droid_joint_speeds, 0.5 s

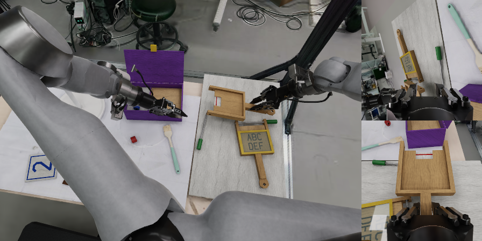R joints 35 58 -101 75 67 1 -42, 523 -25 73, -3 64 -77, 100 3 -2, 22. L joints 118 46 -28 -90 50 -20 -59, 408 230 135, 5 -81 -58, 19 58 -79, 36. Camera 6 173 872, 46 7 -88, 15 -99 0

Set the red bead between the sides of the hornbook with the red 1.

[-0.07, 0.16, 0.01, -0.20, 0.02, -0.32, 0.13, 1.00, -0.18, 0.09, 0.18, -0.06, 0.32, 0.22, 0.14, 0.59]
